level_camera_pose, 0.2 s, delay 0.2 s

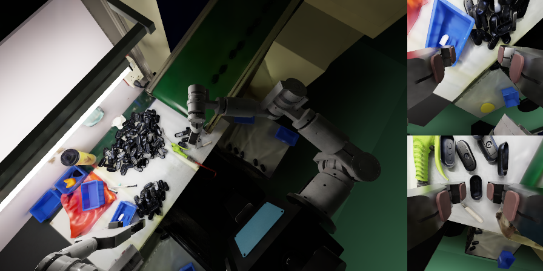R -41 1014 190, -4 100 2, 32 0 95, 56. L -362 924 -270, 6 100 -6, 100 -5 8, 102. Camera 1037, 1 98 21, 100 -1 0
R490753297496600502532500595056 L410731183506600494600495508102

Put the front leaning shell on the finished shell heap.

R490755297496600502532500595055
